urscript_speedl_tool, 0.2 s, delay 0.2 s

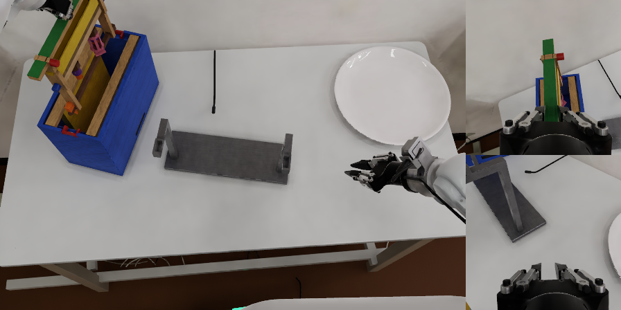R 276 970 392, -46 80 39, 67 2 75, 24. L -316 659 582, -1 89 46, 94 17 -30, 22. Camera 1081, 0 91 40, 100 0 0

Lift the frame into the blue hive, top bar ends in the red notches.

speedl(in_tool([0.000, 0.000, 0.000, 0.00, 0.00, 0.00]), a=5) # right
rq_move(188) # right
speedl(in_tool([0.000, 0.000, 0.000, 0.00, 0.00, -0.01]), a=5) # left
rq_move(255) # left
